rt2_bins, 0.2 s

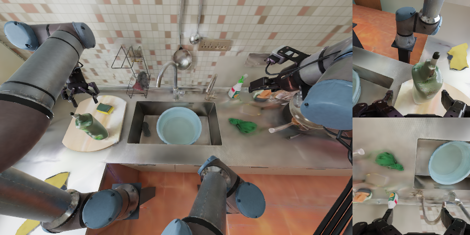R 376 -347 615, 47 2 -88, 1 100 2, 88. L 432 440 478, -59 -10 -80, -25 97 7, 87. Camera 67 2 966, 49 -2 -87, -4 -100 0

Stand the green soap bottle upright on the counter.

0 128 128 128 128 128 128 0 128 141 113 117 157 141 0
